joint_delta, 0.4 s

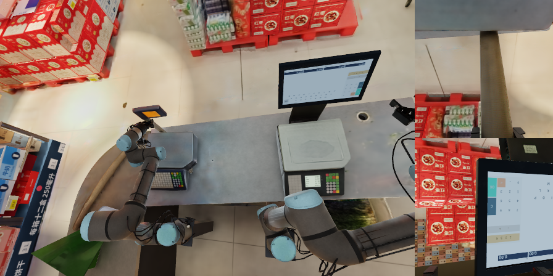R joints 24 -74 67 -91 -14 -76, 601 -712 580, 91 36 -23, -34 93 10, 88. L joints 97 -81 108 -165 -94 3, 659 502 306, 74 3 -67, -4 100 0, 34. Camera 144 -199 1398, 33 25 -91, 9 -97 -24

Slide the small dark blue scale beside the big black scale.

R500500500500500500499 L480507487501479518466
